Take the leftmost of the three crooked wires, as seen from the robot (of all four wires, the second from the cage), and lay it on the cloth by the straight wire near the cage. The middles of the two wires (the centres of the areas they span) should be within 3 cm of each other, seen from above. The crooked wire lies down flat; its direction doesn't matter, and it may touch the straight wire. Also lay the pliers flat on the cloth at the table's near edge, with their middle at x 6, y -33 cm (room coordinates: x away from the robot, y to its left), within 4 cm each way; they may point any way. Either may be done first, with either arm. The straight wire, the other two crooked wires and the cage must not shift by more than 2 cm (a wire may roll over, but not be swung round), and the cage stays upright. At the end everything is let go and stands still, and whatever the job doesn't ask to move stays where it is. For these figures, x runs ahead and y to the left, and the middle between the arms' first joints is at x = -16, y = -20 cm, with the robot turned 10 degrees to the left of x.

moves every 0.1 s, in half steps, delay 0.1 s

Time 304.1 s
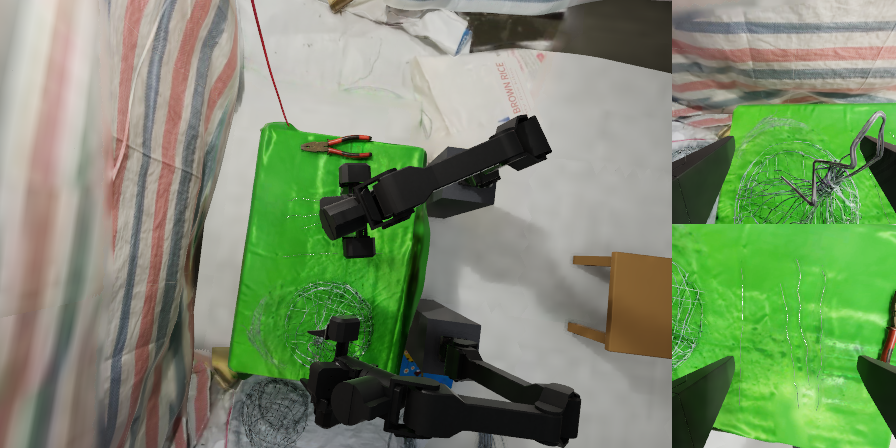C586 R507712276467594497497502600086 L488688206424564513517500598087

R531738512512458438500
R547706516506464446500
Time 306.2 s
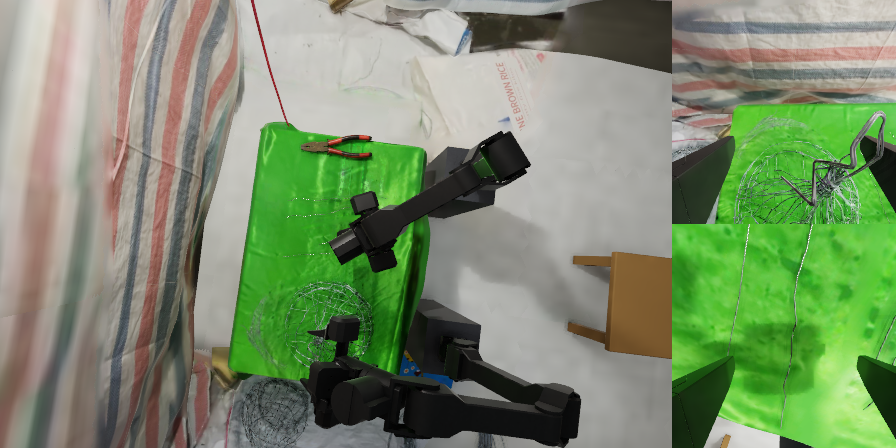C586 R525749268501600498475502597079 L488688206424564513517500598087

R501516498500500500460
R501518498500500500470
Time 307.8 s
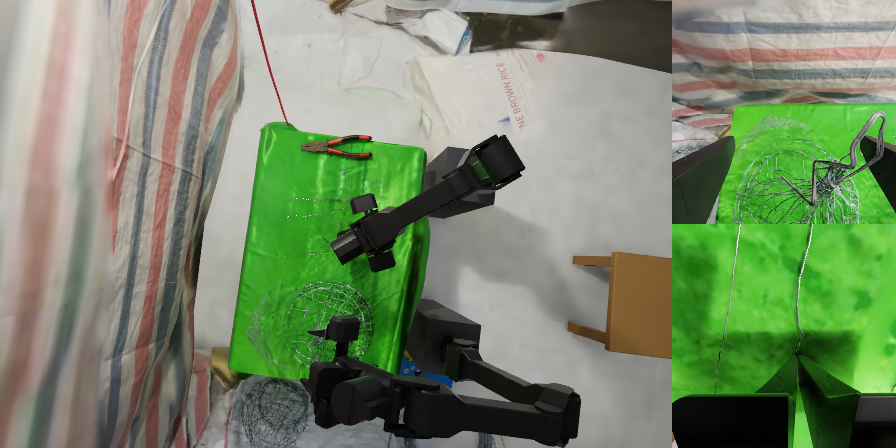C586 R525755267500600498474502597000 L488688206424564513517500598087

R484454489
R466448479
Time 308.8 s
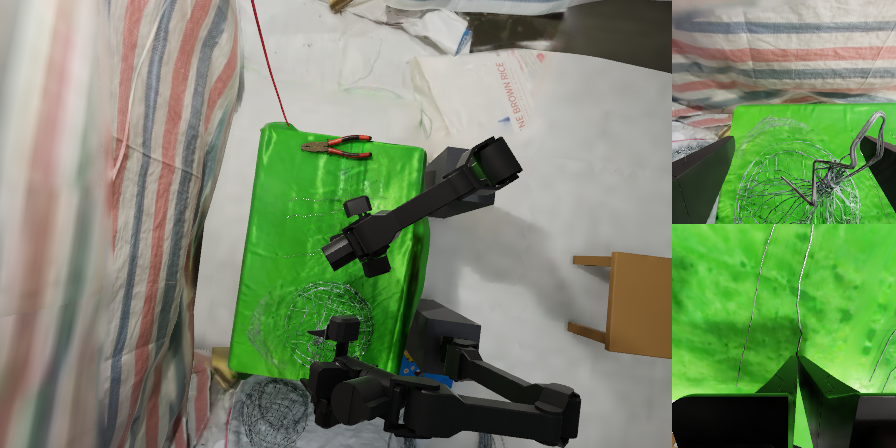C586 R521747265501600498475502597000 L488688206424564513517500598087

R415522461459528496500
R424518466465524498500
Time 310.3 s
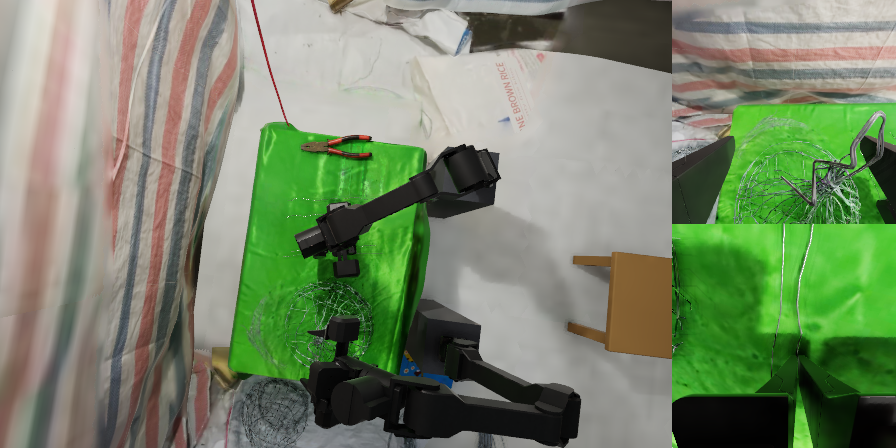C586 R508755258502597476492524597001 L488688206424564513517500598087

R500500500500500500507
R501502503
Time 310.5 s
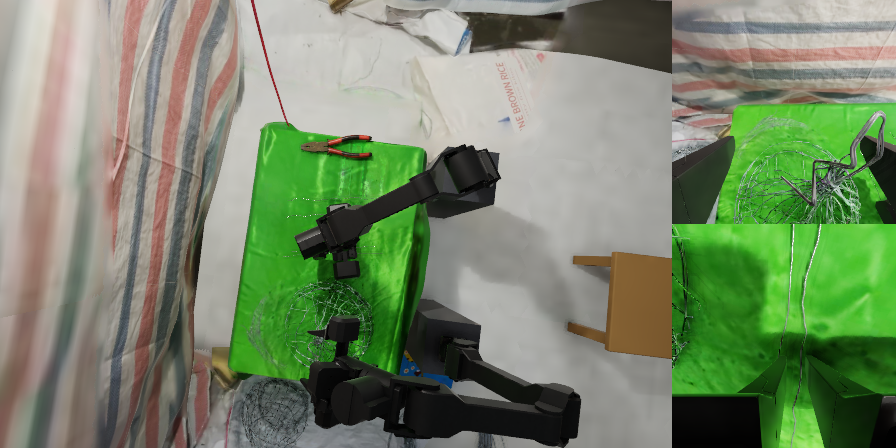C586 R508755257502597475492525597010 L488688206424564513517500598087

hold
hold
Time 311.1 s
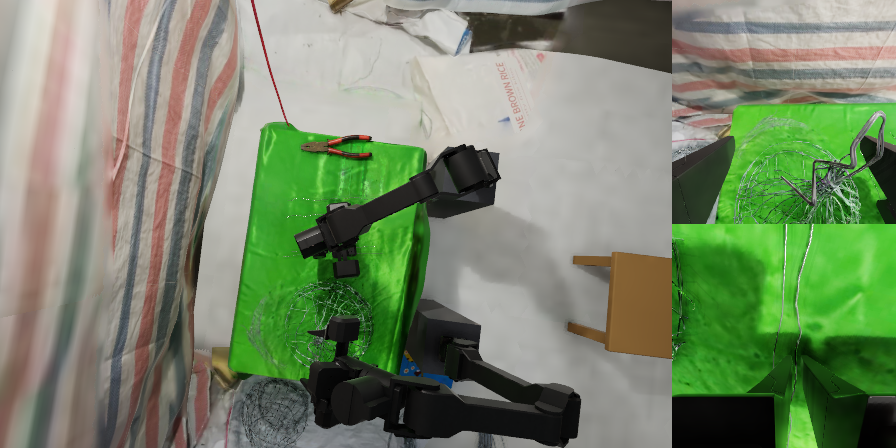C586 R508754258502597476493524597007 L488688206424564513517500598087

R486440551509504501517
R481438572510504500526
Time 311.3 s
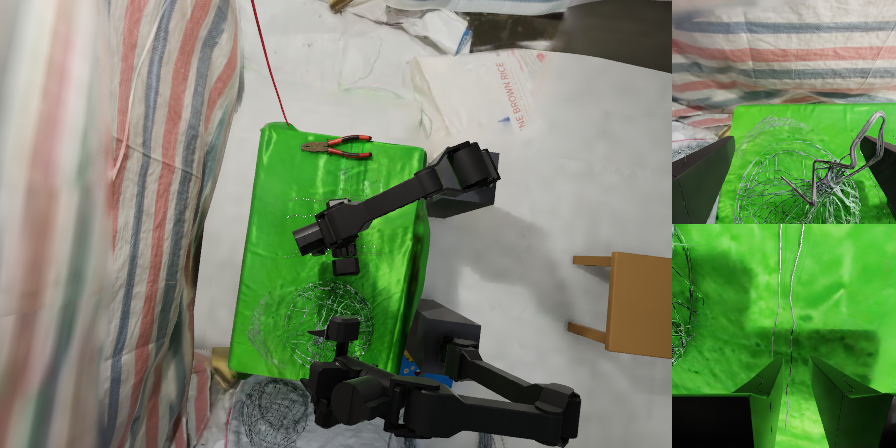C586 R507748261502597478494522597022 L488688206424564513517500598087

R478440580510504500518
R478438584509504501520
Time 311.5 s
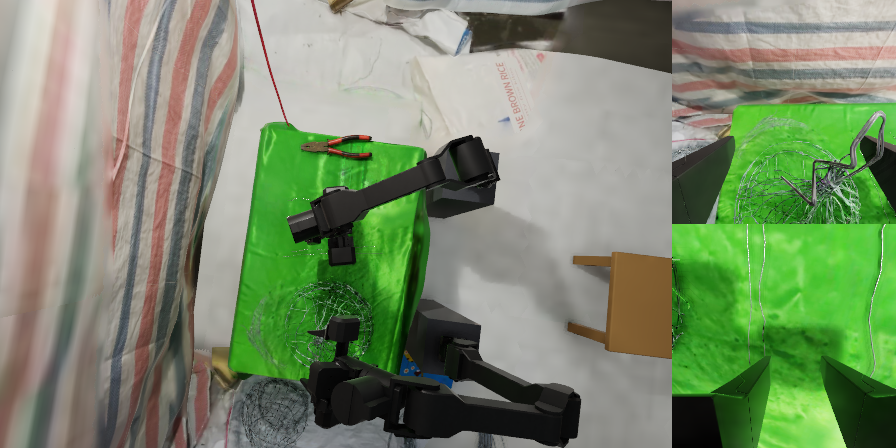C586 R505743269502598482495519598040 L488688206424564513517500598087

R478440587510504502507
R481442584512504501505
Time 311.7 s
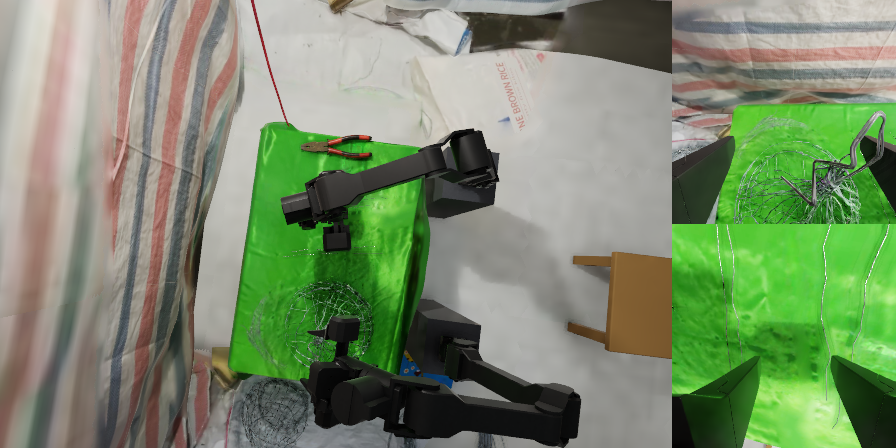C586 R503737278501599485497515599052 L488688206424564513517500598087

R480444581512504501500
R489466548507502500500
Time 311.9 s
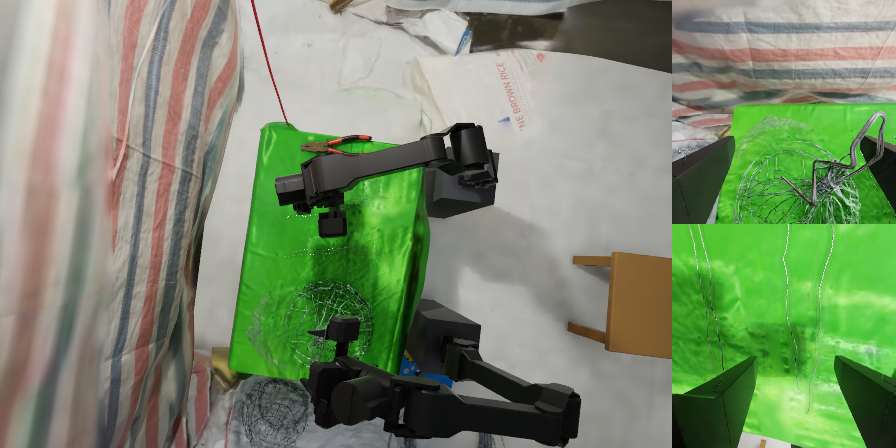C586 R500731286501599489498512599053 L488688206424564513517500598087

R497488515
hold
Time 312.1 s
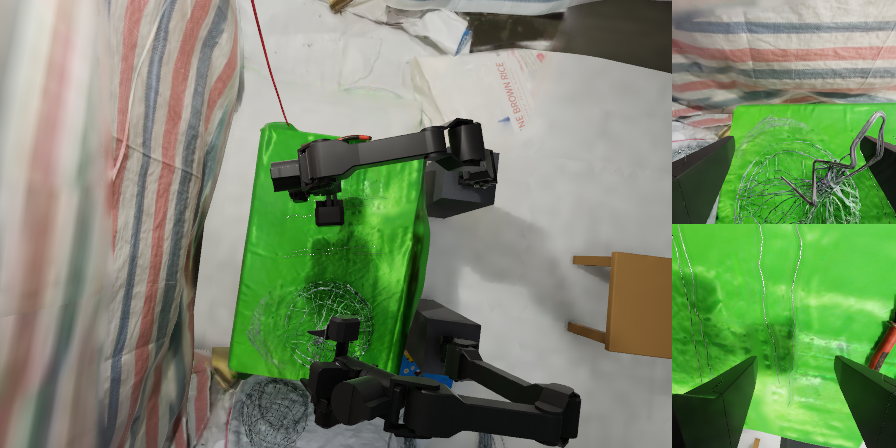C586 R500728291501600491498509600053 L488688206424564513517500598087

hold
hold
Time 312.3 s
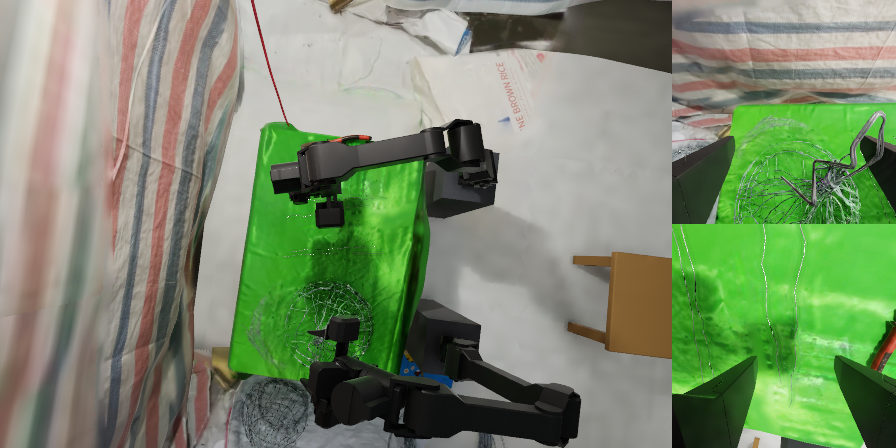C586 R500728290501600491498509600053 L488688206424564513517500598087

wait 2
R490510518
R470538567504502501500
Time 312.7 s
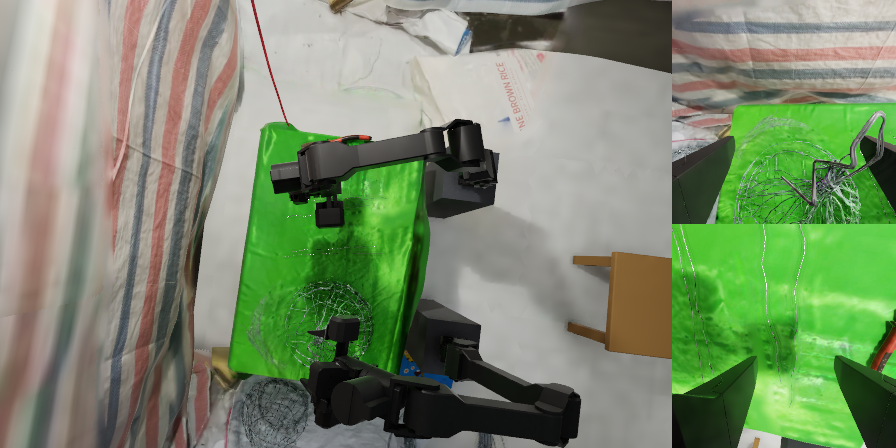C586 R499728290501600491499509600053 L488688206424564513517500598087

R453570623509504501500
R457588660510504500500
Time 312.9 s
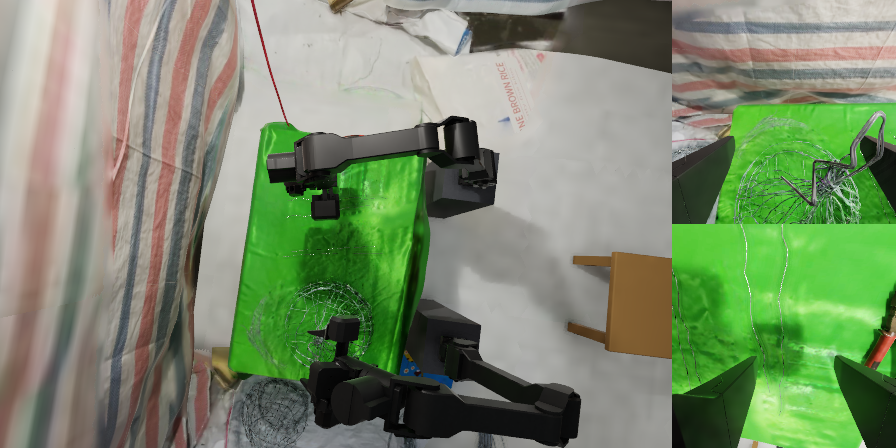C586 R496733298500600492500508600053 L488688206424564513517500598087

R473584654510504500500
R491556608507502500500
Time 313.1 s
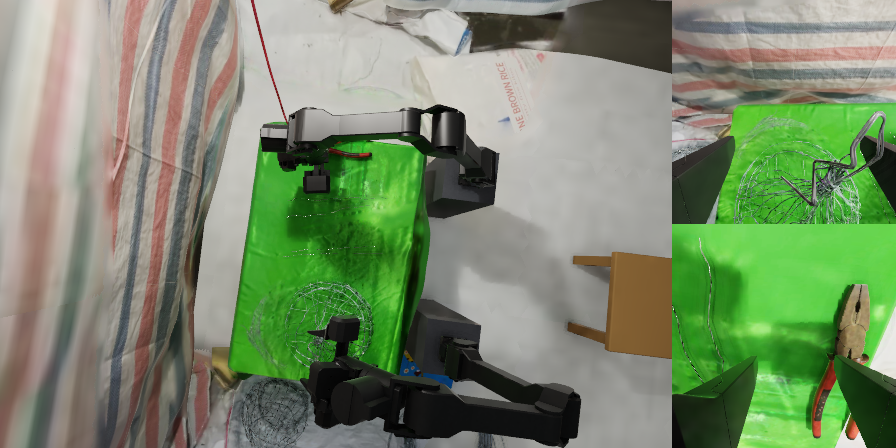C586 R492742315500600495501505600053 L488688206424564513517500598087

R498524545
R499504509
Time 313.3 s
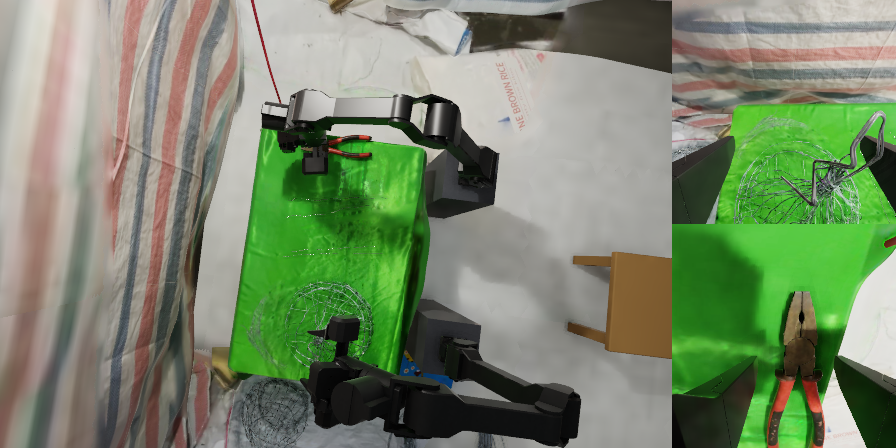C586 R491747324500600498502502600053 L488688206424564513517500598087

hold
hold
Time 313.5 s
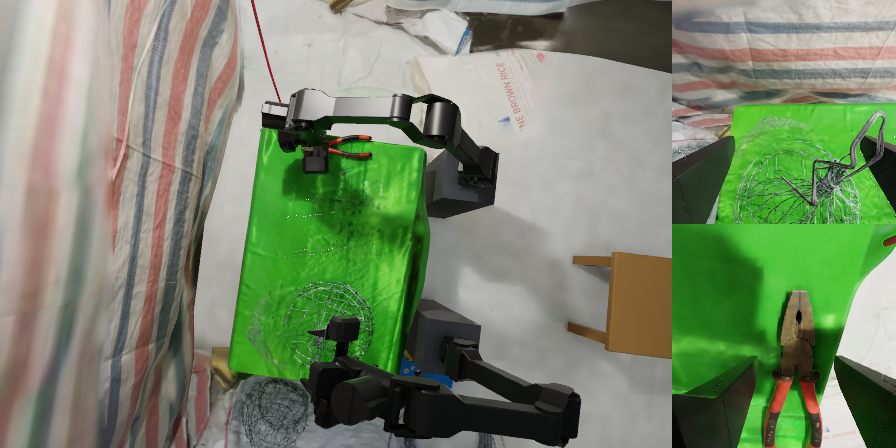C586 R491747324501600498501502600053 L488688206424564513517500598087

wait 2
R506510502
R511518505500502500500
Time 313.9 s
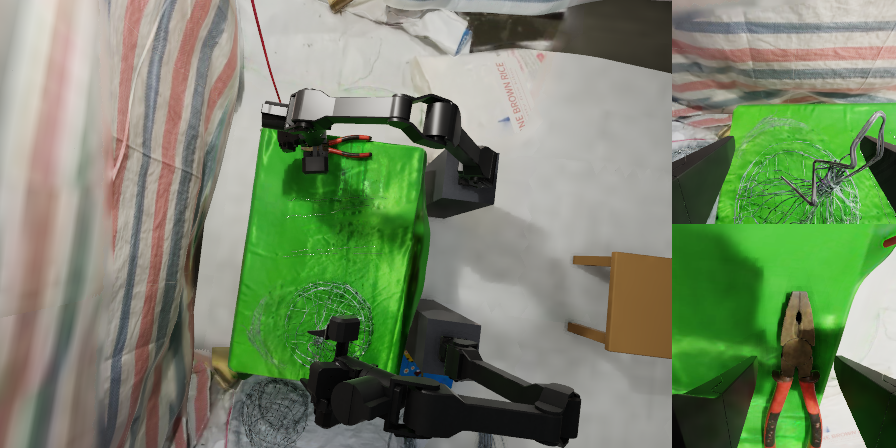C586 R491748324501600498501502600053 L488688206424564513517500598087

R512526504
R508526503
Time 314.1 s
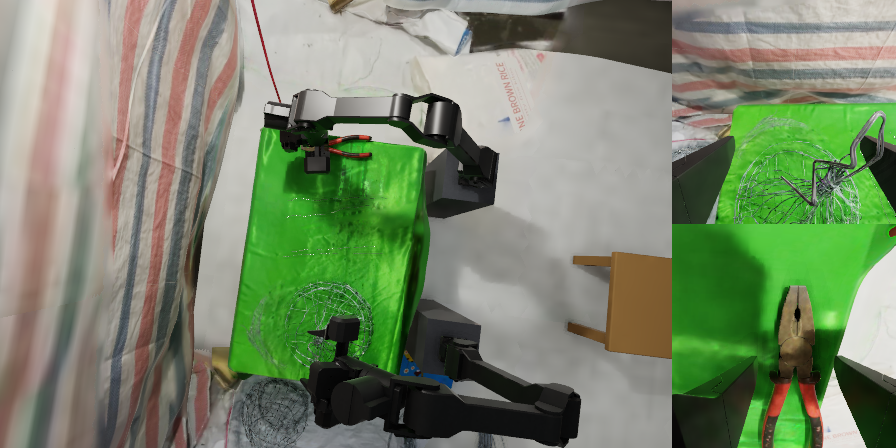C586 R493750325501600498502502600053 L488688206424564513517500598087

R503516502
R500514500
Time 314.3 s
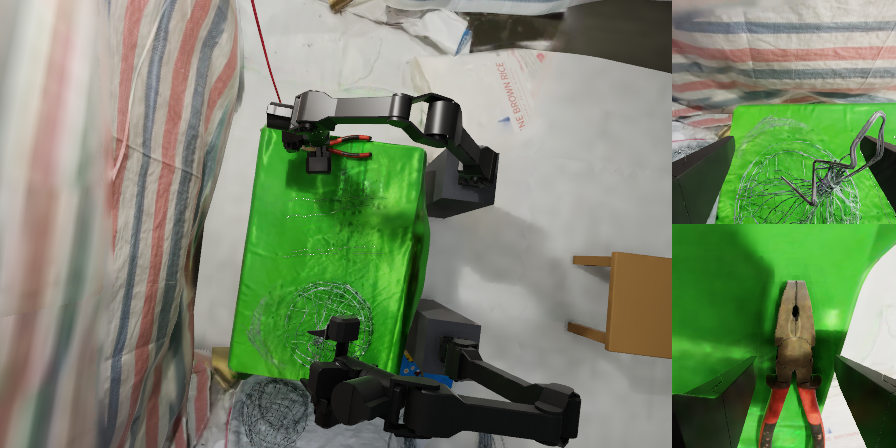C586 R493752325501600498502502600053 L488688206424564513517500598087

R500518500
R500518500
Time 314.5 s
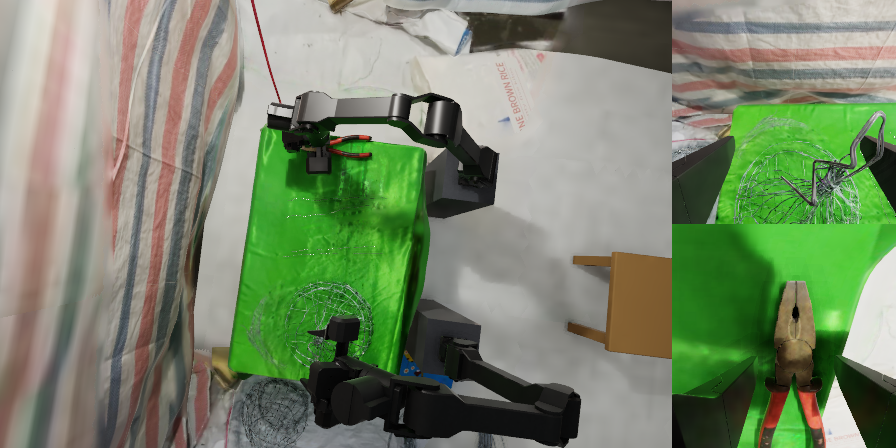C586 R493753325500600498502502600053 L488688206424564513517500598087

R500514500
R500506500500502500460
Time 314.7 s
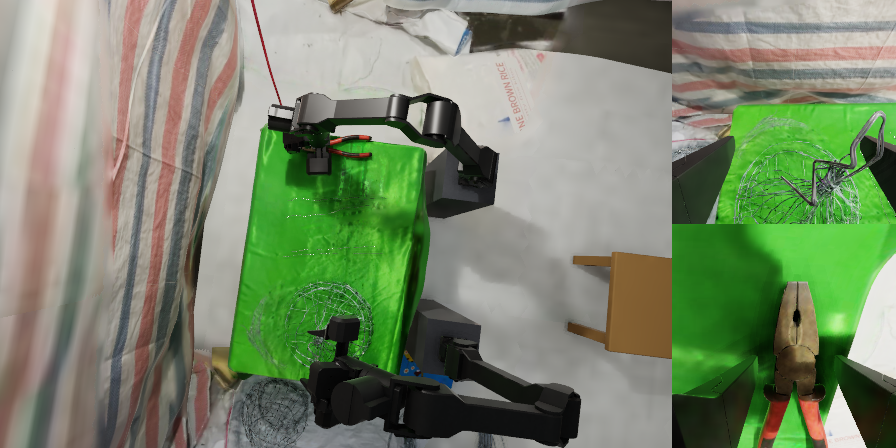C586 R493755325501600498502502600053 L488688206424564513517500598087

R501502498500502500460
R499504497498500499460
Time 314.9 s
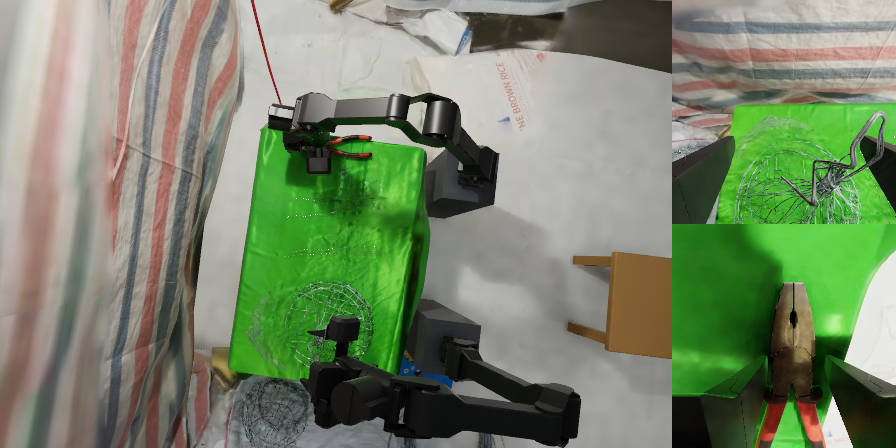C586 R493755326500600498503502600032 L488688206424564513517500598087

R501502498498500499477
R501502498500500500478
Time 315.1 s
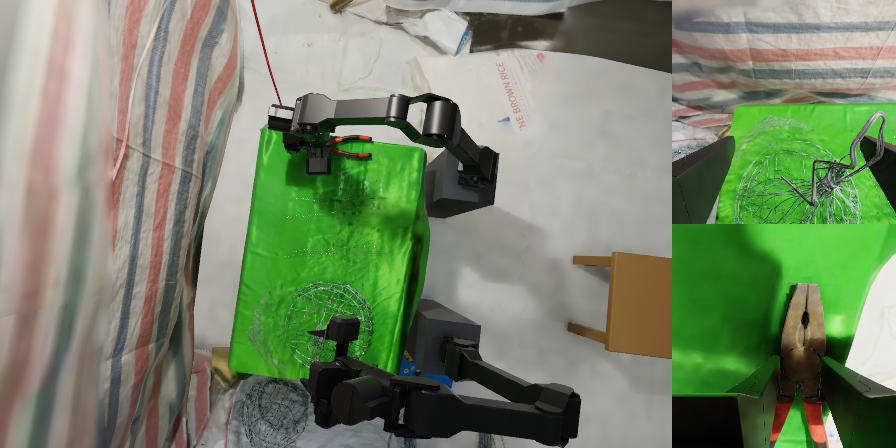C586 R493755325500600498503502600023 L488688206424564513517500598087

R501502498500500500477
hold
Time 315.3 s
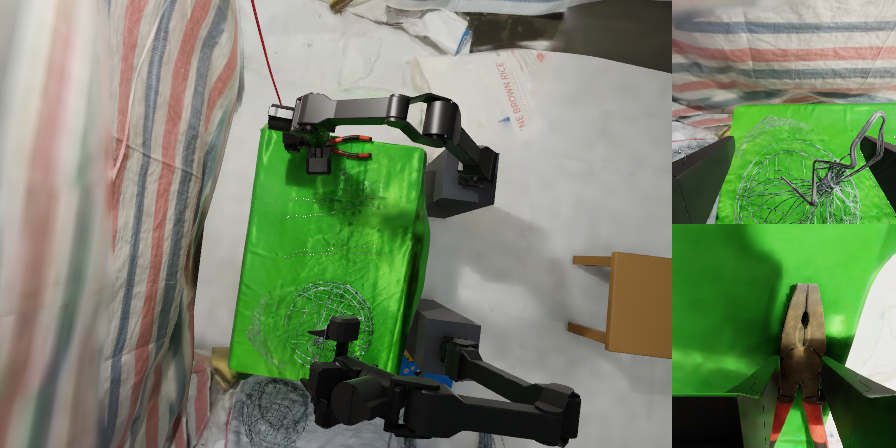C586 R493755325500600498503502600023 L488688206424564513517500598087

R503488499
R503472499
R517450485
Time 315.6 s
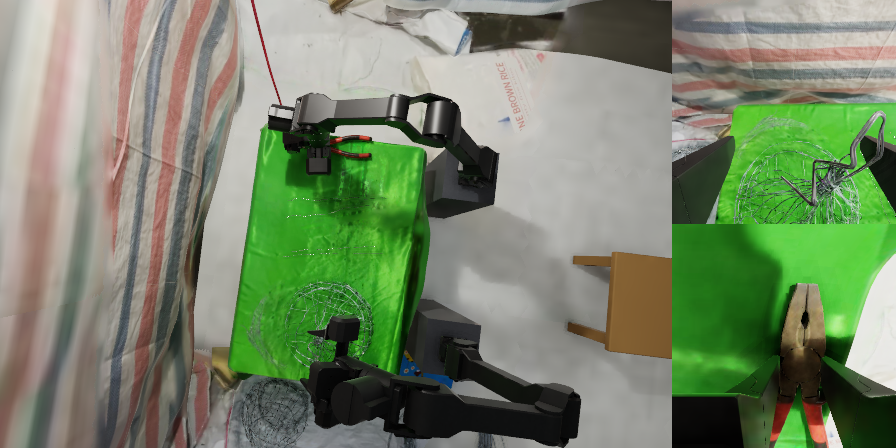C586 R493755325500600498503502600023 L488688206424564513517500598087

R538432470
R530456477
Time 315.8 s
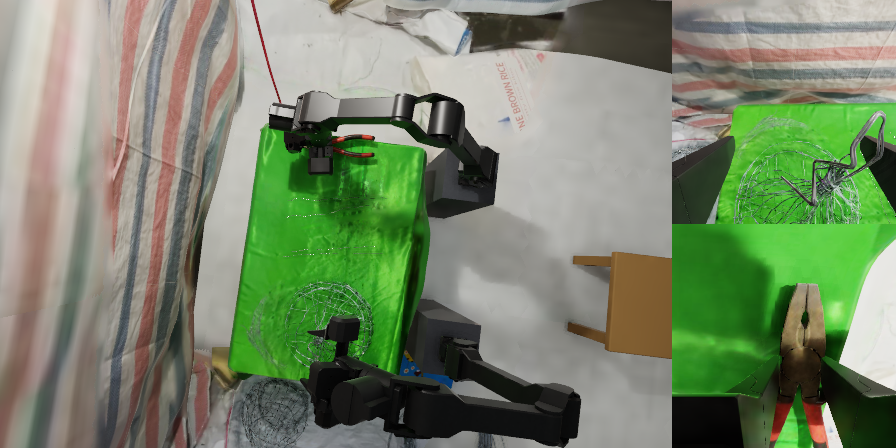C586 R496749323500600498503502600023 L488688206424564513517500598087

R510484492
hold
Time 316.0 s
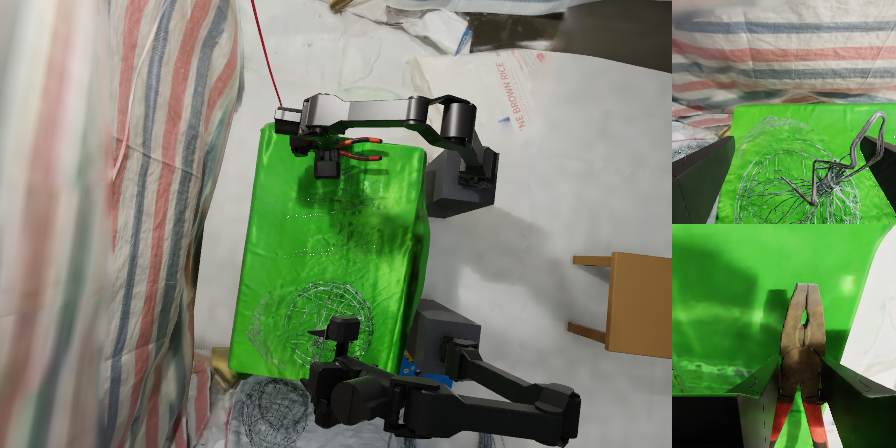C586 R499746321501600497503503600023 L488688206424564513517500598087

R499496502
hold
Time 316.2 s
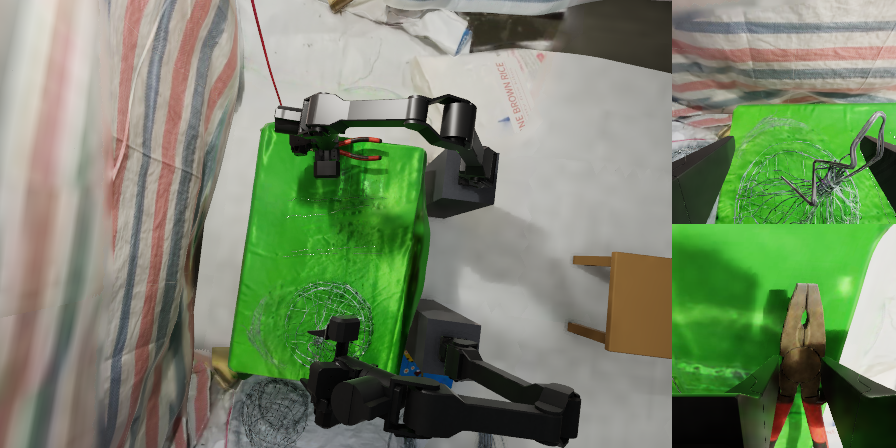C586 R498746321501600497503502600023 L488688206424564513517500598087

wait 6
R501500496500496500490
R506498485500486500490
R518498471500474500490
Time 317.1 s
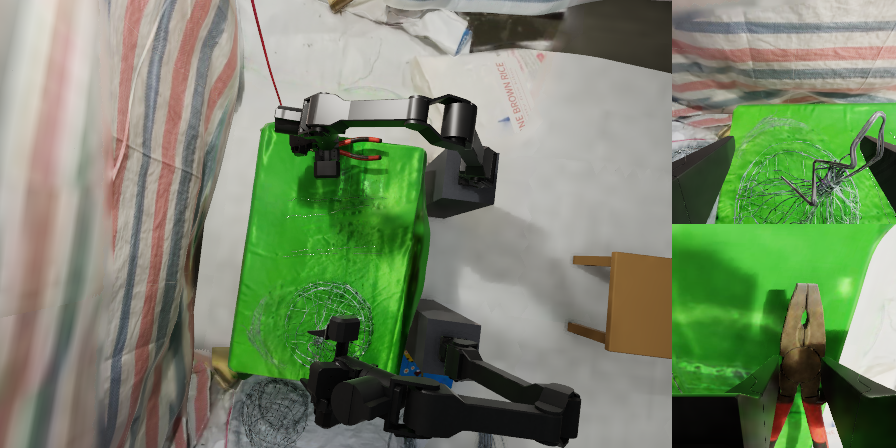C586 R499745321500600497501503600023 L488688206424564513517500598087

R528494456500462500490
R538494446500450500490
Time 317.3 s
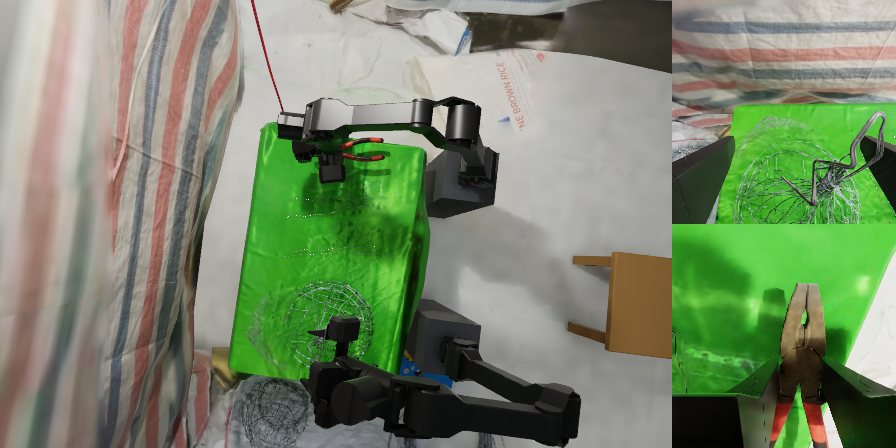C586 R501745317501600497491503600023 L488688206424564513517500598087

R546496437500440500490
R557498432500432500490
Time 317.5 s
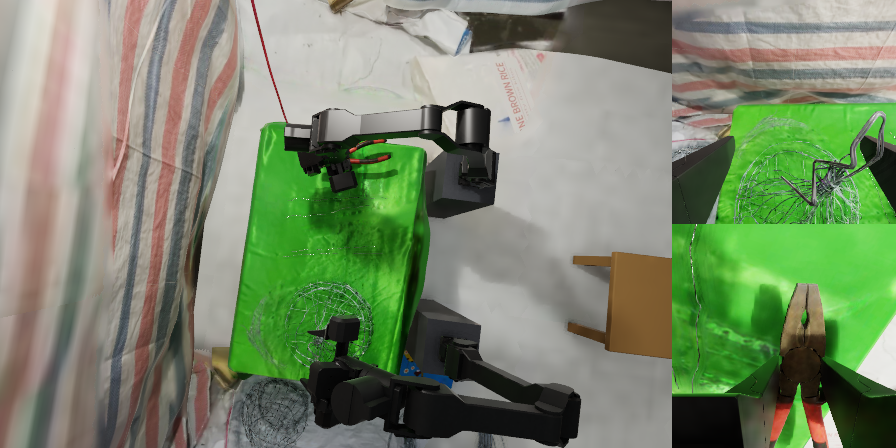C586 R504744312501600497472503596023 L488688206424564513517500598087

R564500432501426498490
R572502435501422498490
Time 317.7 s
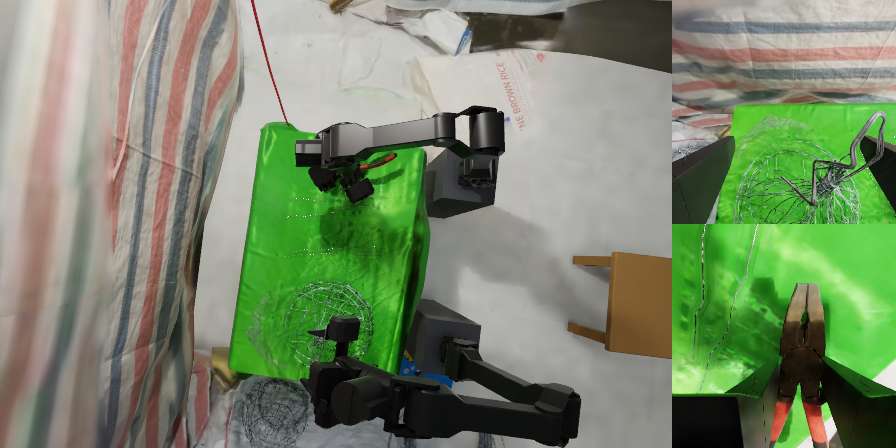C586 R510743305501600497450503586023 L488688206424564513517500598087

R578506440500420500490
R582510445500418500490
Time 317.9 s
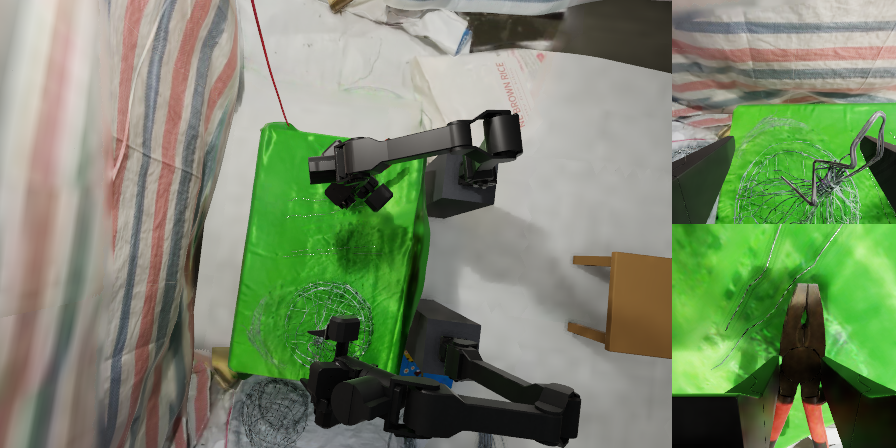C586 R517743299502600497428503569023 L488688206424564513517500598087

R582514455500420500490
R581516461500424500490
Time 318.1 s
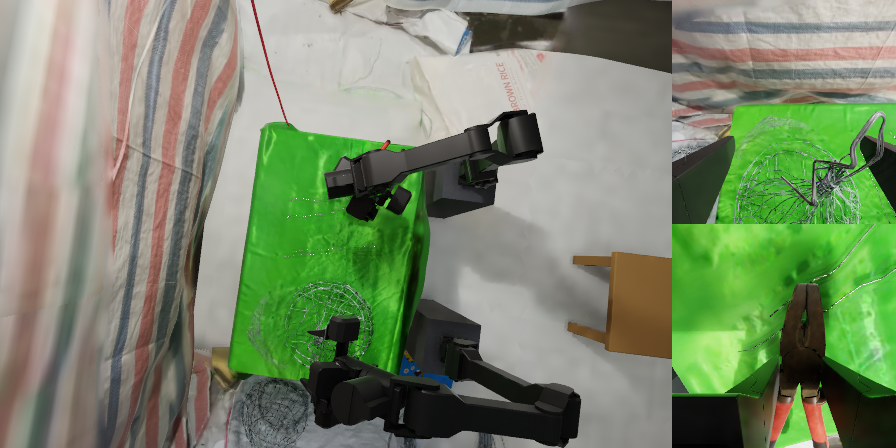C586 R525744294503600498411503546023 L488688206424564513517500598087

R575518469500428500490
R569518478500436500490
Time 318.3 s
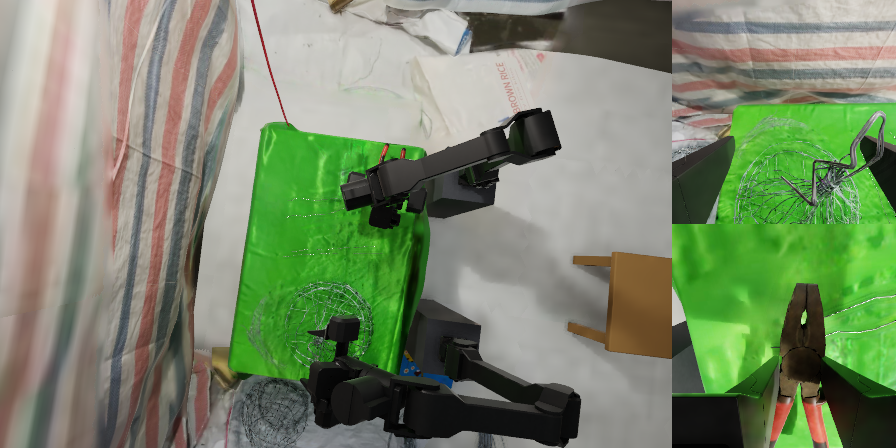C586 R532746290503600498402503521023 L488688206424564513517500598087

R560518483500444500490
R550516491501454498490
